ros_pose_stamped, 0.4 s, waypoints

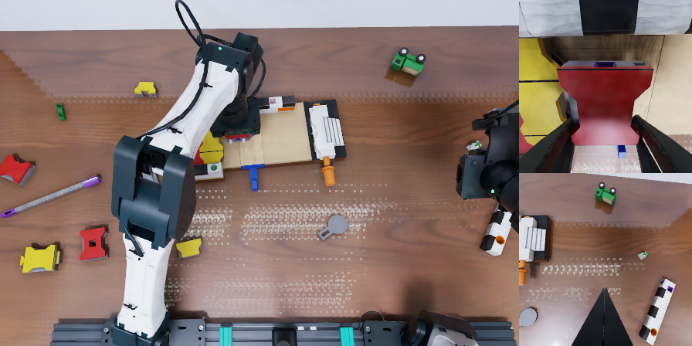R 292 -306 237, 67 -6 -74, 1 -99 10, 0. L 421 97 70, 0 0 -100, 8 -100 0, 52. Camera 54 30 794, 35 2 -93, 0 -100 -2
right_pose: {position: {x: 0.2918, y: -0.3057, z: 0.2373}, orientation: {x: 0.932, y: 0.024, z: 0.360, w: 0.044}}
right_gripper: {position: 0.0000}
left_pose: {position: {x: 0.4208, y: 0.0966, z: 0.0704}, orientation: {x: 0.999, y: 0.042, z: -0.001, w: 0.001}}
left_gripper: {position: 0.0521}

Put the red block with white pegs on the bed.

right_pose: {position: {x: 0.2673, y: -0.3275, z: 0.2152}, orientation: {x: 0.925, y: -0.087, z: 0.365, w: 0.060}}
left_pose: {position: {x: 0.4232, y: 0.0928, z: 0.0655}, orientation: {x: 0.999, y: 0.054, z: 0.004, w: -0.001}}
left_gripper: {position: 0.0112}
